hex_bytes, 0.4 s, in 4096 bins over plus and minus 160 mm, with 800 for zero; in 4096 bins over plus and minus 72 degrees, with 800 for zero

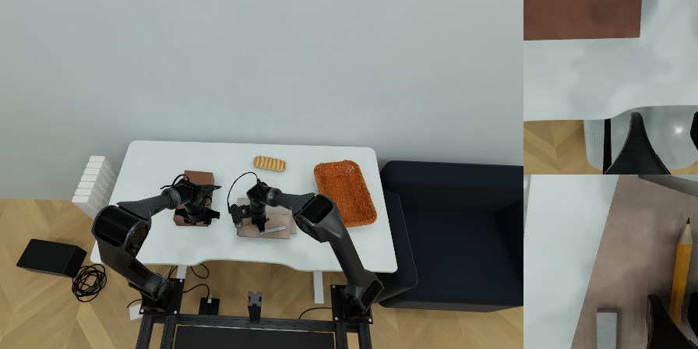R -3 1064 440, 0 100 -1, -24 1 97, 22. L -199 969 396, 0 100 0, 100 0 -6, 39. Camera 1138, 1 85 52, 100 -1 0

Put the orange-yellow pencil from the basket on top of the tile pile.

4C07A55E07EA80D996B89800800800800800800993
